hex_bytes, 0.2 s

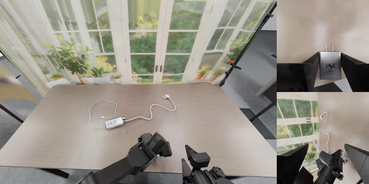R 211 530 152, -12 34 93, 1 94 -34, 85. L 97 639 211, 37 82 44, 91 -41 1, 38. Camera 693, 1 70 72, 100 -1 0

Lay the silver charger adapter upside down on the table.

76F82A80480877A83002280C7F37736DD808692B30
